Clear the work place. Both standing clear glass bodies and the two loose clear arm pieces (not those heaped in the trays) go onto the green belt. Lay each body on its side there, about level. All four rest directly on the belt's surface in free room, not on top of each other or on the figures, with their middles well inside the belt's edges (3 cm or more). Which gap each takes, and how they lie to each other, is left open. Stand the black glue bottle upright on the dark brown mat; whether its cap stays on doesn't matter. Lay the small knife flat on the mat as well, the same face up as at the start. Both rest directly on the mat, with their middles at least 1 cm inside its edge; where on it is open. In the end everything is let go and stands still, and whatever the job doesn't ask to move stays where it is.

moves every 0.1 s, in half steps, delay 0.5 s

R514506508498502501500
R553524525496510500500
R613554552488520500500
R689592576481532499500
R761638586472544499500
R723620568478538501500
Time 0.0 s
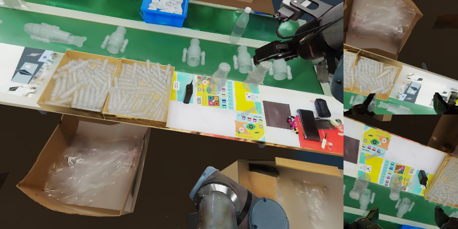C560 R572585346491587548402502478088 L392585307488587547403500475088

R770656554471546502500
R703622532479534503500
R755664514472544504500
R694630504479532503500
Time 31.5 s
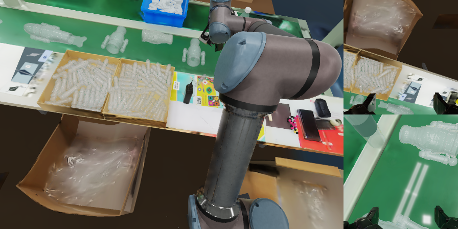C560 R574659446527591530533520408087 L392585307488587547403500475088

R613444328498504446500
R594450347497504454500
R567462383497504465500
R543476421497504479500
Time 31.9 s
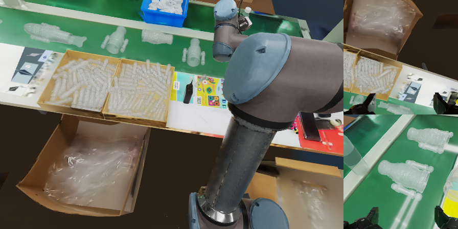C560 R593653428550580533541512410087 L392585307488587547403500475088

R525486454498502488500
R513494474499502494500
R507496487
R505498493
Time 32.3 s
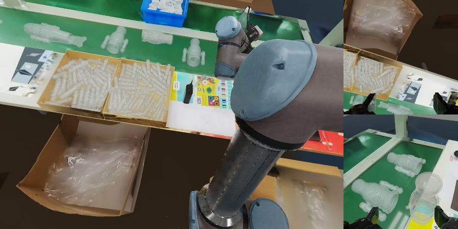C560 R604648411565569532541504409087 L392585307488587547403500475088

R503500496
hold
hold
hold
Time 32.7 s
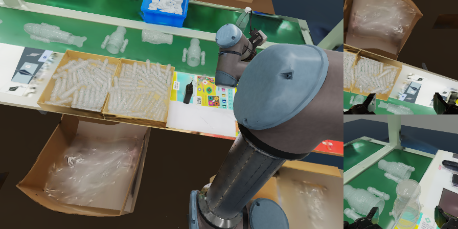C560 R608645404570565531541500409087 L392585307488587547403500475088

hold
R509508504
R519514505
R527522508
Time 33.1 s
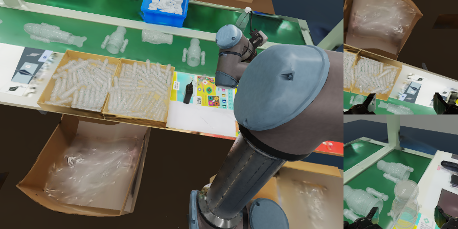C560 R609645403570564531540500408087 L392585307488587547403500475088

R525524509
R528526510
R531528510
R534530511
R528526510
R529528511
R530528513
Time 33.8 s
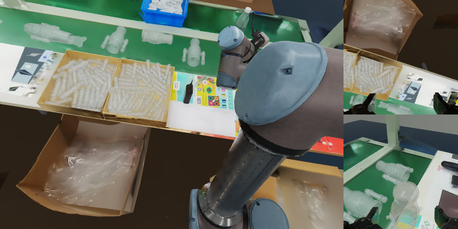C560 R612647404570564531540500408087 L392585307488587547403500475088

R531530515
R527526512
R528526514
R528528514
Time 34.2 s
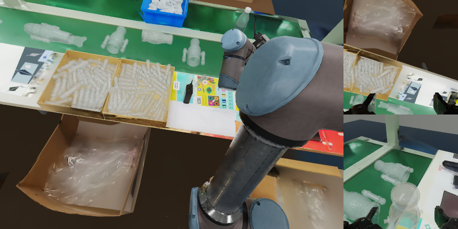C560 R615650405570564531540500408087 L392585307488587547403500475088

R531530515
R526526513
R523522512
R517520511
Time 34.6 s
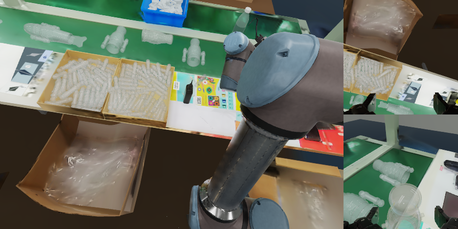C560 R619653406570564531540500408087 L392585307488587547403500475088

R512514509
R508510507
R505506504500500500460
R502502503500500500460
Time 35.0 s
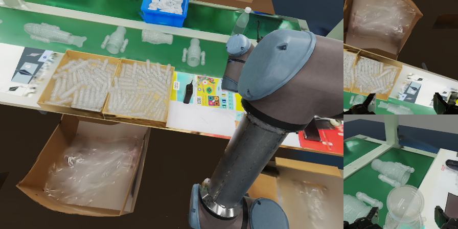C560 R622656407570564531540500408087 L392585307488587547403500475088

R501502502500500500460
hold
R499500503500500500460
R498500501500500500460
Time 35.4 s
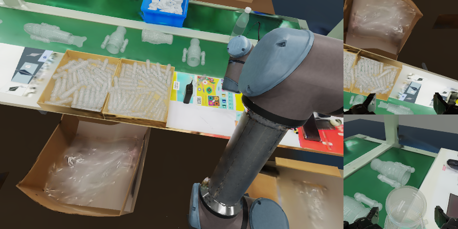C560 R624658408570564531540500408087 L392585306488587547403500475088

R495488503500500500460
R489476504500500500460
R468456509498502513490
R452436513496506525490
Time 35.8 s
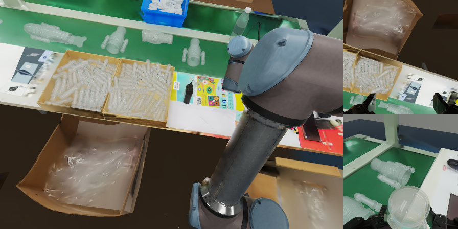C560 R624658408570564531540500408062 L392585307488587547403500475088

R436424517495510537490
R424420519494512547490
R418418521494514551490
R413418521493514554490
